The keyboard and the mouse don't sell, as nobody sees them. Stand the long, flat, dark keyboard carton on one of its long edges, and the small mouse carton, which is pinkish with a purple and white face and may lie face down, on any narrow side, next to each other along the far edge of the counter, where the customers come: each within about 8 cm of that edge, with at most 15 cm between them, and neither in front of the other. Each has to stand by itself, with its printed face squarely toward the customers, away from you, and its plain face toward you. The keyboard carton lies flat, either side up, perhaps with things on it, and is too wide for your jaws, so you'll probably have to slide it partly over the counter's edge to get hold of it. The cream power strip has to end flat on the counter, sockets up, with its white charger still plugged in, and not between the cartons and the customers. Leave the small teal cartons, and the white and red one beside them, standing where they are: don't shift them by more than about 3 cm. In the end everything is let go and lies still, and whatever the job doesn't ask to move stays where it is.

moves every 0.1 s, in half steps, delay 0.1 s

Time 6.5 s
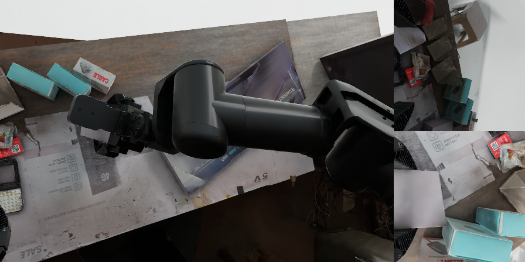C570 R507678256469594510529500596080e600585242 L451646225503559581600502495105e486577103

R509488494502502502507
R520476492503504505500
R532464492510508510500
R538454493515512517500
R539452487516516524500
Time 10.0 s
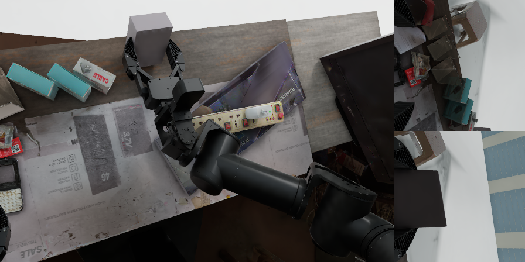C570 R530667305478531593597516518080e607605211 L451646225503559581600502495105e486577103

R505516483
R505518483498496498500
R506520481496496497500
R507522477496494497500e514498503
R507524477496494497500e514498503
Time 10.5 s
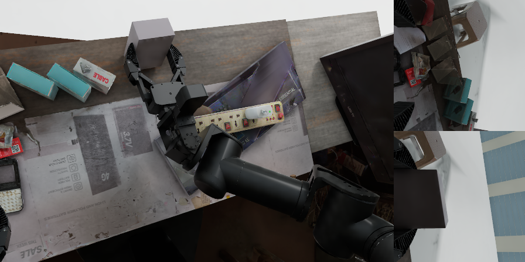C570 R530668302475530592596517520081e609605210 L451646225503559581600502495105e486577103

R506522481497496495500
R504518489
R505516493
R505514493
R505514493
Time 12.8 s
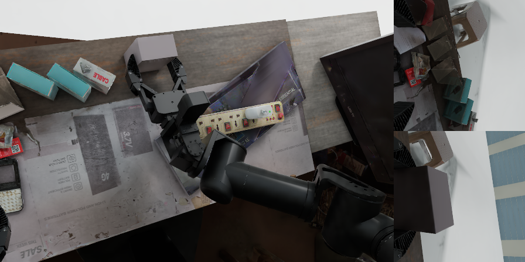C570 R531671297474535590596516522082e613605210 L451646225503559581600502495105e486577103

R502504498500500498512
R499492506502500500505
R499492506
R499494506
R499496504
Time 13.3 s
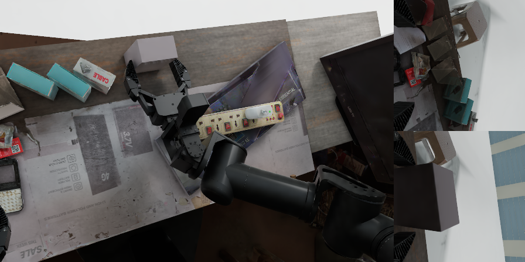C570 R532672296474535590596516522095e613605210 L451646225503559581600502495105e486577103

hold
R502488488
R507476477
R512470462497492495500
R517466454493486493500
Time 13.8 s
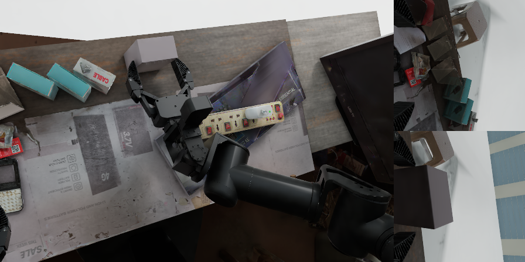C570 R533668293473536589596514523095e620603211 L451646225503559581600502495105e486577103

R526470462492478488500
R529478467493470484500
R535484478493466482500
R536492485491466482500
R539494489492468480500
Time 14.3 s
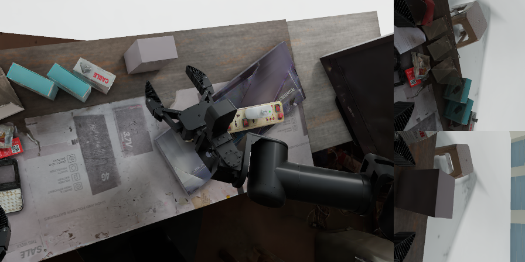C570 R541664285458547577589504546095e641593216 L451646225503559581600502495105e486577103

R539496489494468480500
R537498489493466482500
R539500489491468482500
R539496489492468480500
R535492487494468480500
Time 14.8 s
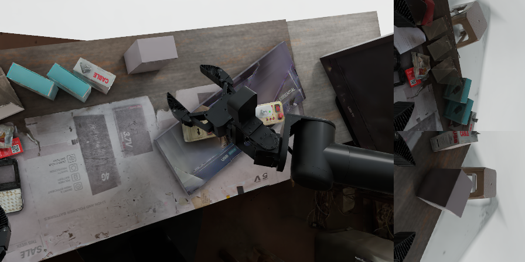C570 R551664282446561558570494571095e654579222 L451646225503559581600502495105e486577103

R536490485494468480500
R534490480492468480500
R534488480492468480500
R533486480494468480500
R533484478494470480500
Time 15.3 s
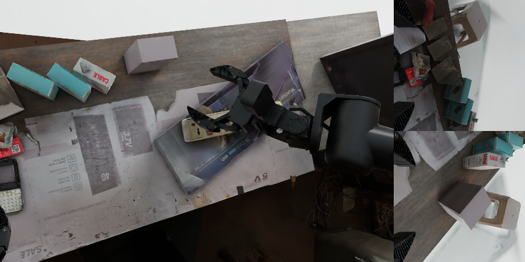C570 R559662276444575536544490589095e661567227 L451646225503559581600502495105e486577103

R532484474492470478500
R532484474492470478500
R530484473494470478500
R532486472494470476500
R533486470493472476500
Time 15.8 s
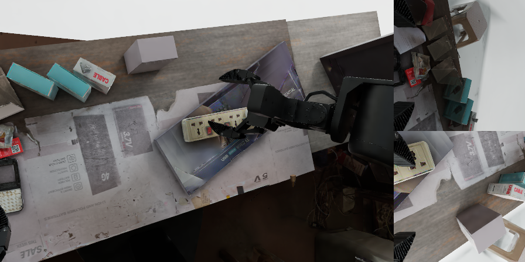C570 R568659268454587516516491598095e663559230 L451646225503559581600502495105e486577103

R533486470493472476500
R533488470494472476500
R516494481496482487500
R514498482496486489500
R521500478495484485500
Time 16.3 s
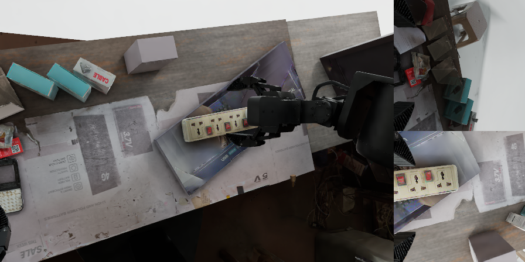C570 R576657262468595504495495600095e661556233 L451646225503559581600502495105e486577103

R516500479497484485500
R509500485498488491500
R505504487497492493500
R506510489497494493500
R505512487497492493500
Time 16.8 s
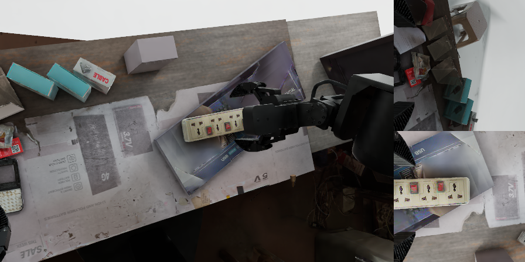C570 R579658259477597499485498599095e659555236 L451646225503559581600502495105e486577103

R506512489497492493500
R506512489497494493500
R506510491499496496500
R503506495
hold
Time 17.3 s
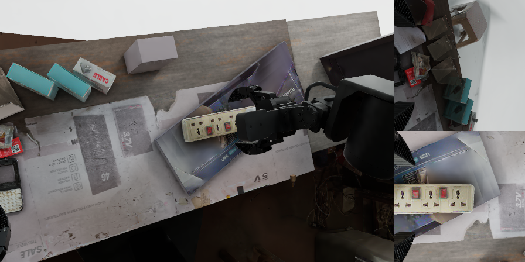C570 R580660257481598497480499598095e658556237 L451646225503559581600502495105e486577103

hold
hold
R498520498498500500488
R498536500498500500488
R500538498498500498490
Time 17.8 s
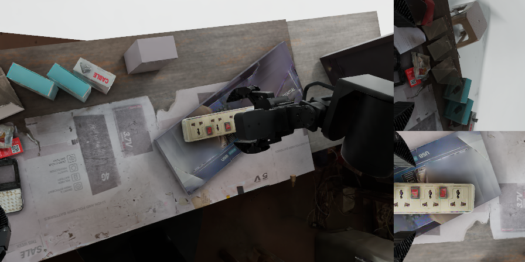C570 R580663257481598496480500598087e657557238 L451646225503559581600502495105e486577103

R501532496500500498495
R497526495
R497524493
R497520495
R499518496
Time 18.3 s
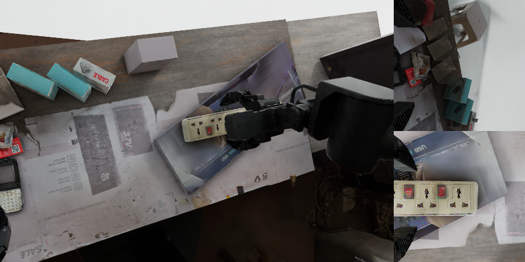C570 R579669257481598497480499598083e655560239 L451646225503559581600502495105e486577103

R499516496
R498516498
R496516497
R499510496
R499504496
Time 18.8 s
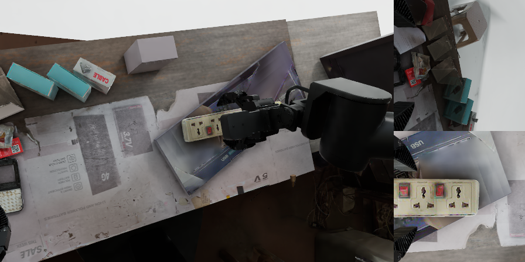C570 R579673257482598497480500598083e653562239 L451646225503559581600502495105e486577103

hold
hold
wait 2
R500502498500500500460
R500502498500500500460
R500500498500500500460
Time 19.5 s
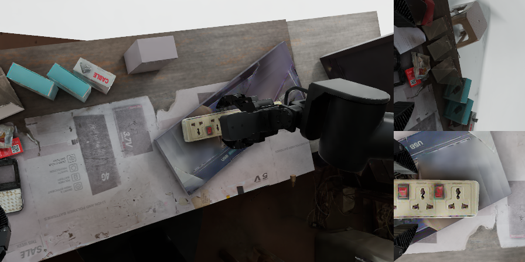C570 R579673257482598497480500598056e653562239 L451646225503559581600502495105e486577103

R500500500500500500460
R500500500500500500460
R500500498500500500460
R497480495499506504490
R494458491498510508490
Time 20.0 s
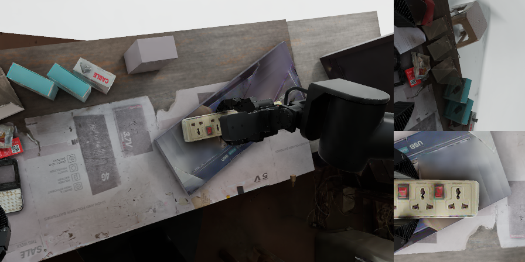C570 R579672256481598496482500598057e654562238 L451646225503559581600502495105e486577103

R486452489499520514490
R476458487498530518490
R472470478497534516490
R467476479497534516490
R459482482497532514490
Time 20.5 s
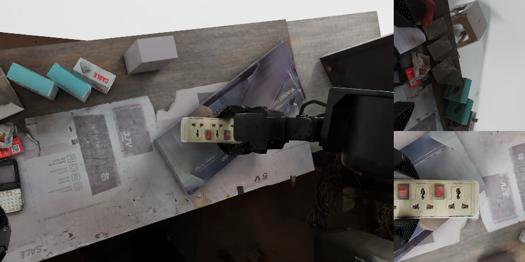C570 R572663251467594501507502600057e659562233 L451646225503559581600502495105e486577103

R456484485498532512490
R448486486496530509490
R445488487497528505490
R444490493496524501490
R444492493496522501490
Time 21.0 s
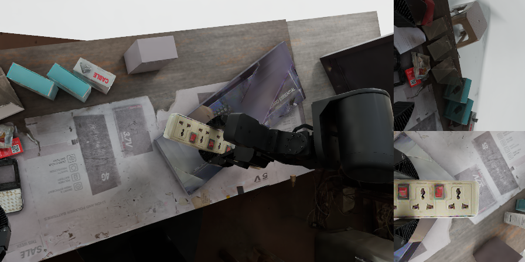C570 R561660246463593507534506594057e655569231 L451646225503559581600502495105e486577103

R443494499496522499490
R444496495495522497490
R440498496496520497490
R438500496497522495490
R432506495495524493490
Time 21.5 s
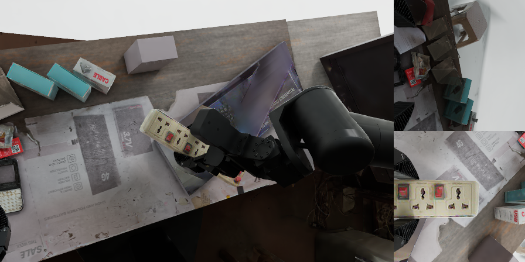C570 R547660245469595511552507585057e642580234 L451646225503559581600502495105e486577103

R426508493495526493490
R427514490495528493490
R427518486495528493490
R443516487497522493490
R445522487497520493490
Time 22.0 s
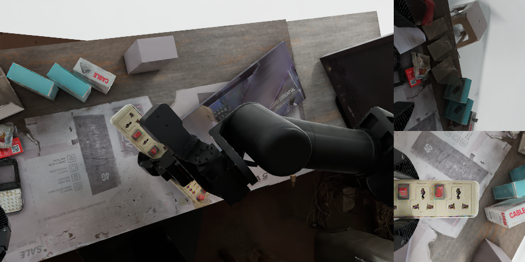C570 R530664243479597514571505570057e623591233 L451646225503559581600502495105e486577103

R441532488498524491490
R442530486497522493490
R456532487497518495490
R471534494499514496490
R479532494499510496490e468498506
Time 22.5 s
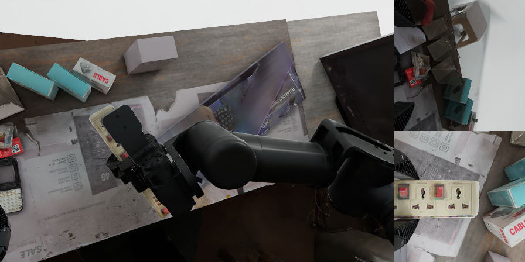C570 R518672241488598516583501556057e608596230 L451646225503559581600502495105e486577103

R480526496498508498490e473494511
R485516503502506498490
R489512504
R492514498
R496514499e490492510
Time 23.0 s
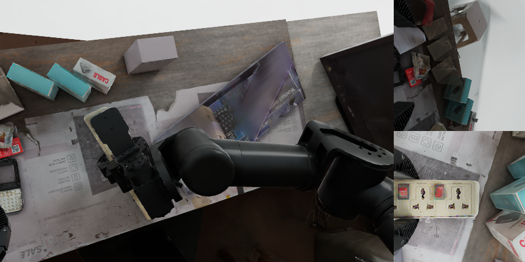C570 R515677240490598517585500552057e603596230 L451646225503559581600502495105e486577103

R496512499498502498490e491490515
R497512505
R495510507
R495504503
hold
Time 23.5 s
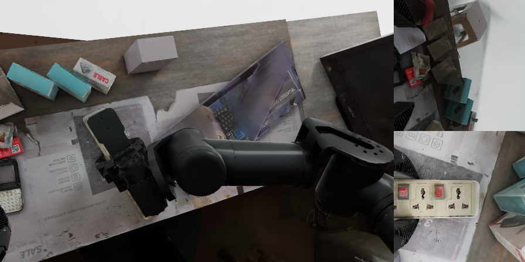C570 R515680240491598516586500551057e601596231 L451646225503559581600502495105e486577103

hold
hold
R500502502502500500527
R500502502502500500527
R500500500500500500524
R500500500500500502510
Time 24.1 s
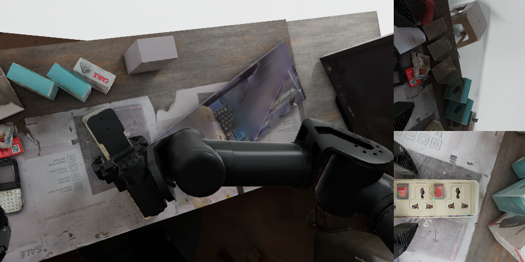C570 R515680240491598517586499551081e601596231 L451646225503559581600502495105e486577103

hold
hold
hold
hold
R501476504
R502452509
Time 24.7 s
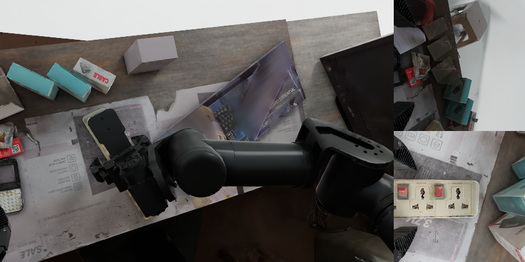C570 R515679240491598516586500551082e603594232 L451646225503559581600502495105e486577103

R518434530498498500500
R537426550
R551458563500498500500e549456551
R552492555498494502500e548458544
R560510555498494500500
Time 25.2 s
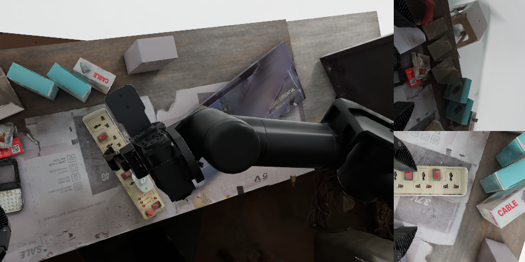C570 R524668249490599513584502554082e611589238 L451646225503559581600502495105e486577103

R536506534
R537508532500498498500
R544514535498496500500
R561520551498496498500
R538512534
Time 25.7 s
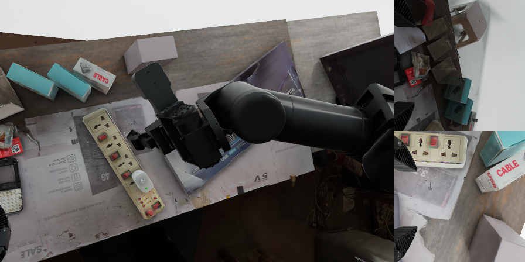C570 R535671258489599510582503557082e619584242 L451646225503559581600502495105e486577103

R536508534498498500500
R546510536
R565514554498498498500
R538508532
R538502534498498498500
